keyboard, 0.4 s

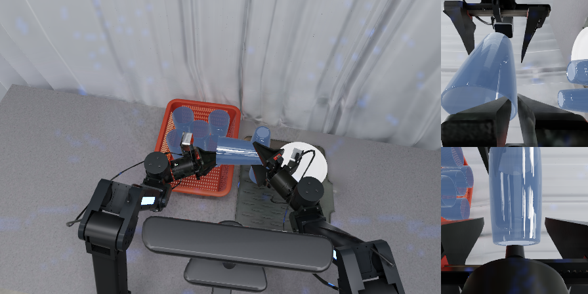R 109 757 413, -62 0 78, 0 -100 0, 81. L 22 791 424, 94 -4 33, 4 100 0, 6. Camera 1048, 2 87 50, 100 -2 0

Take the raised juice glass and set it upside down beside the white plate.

R> r1 x60 L> x6
